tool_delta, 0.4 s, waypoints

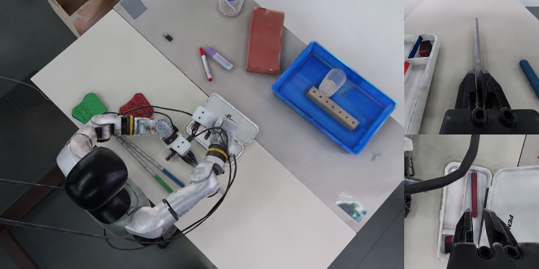R 45 1366 369, -19 95 26, 52 -13 84, 15. L -22 1412 256, 63 45 -63, -70 0 -71, 7. Camera 1431, 1 97 25, 100 -1 0

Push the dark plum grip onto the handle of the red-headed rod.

R523497542501500499501 L500500500500500500494
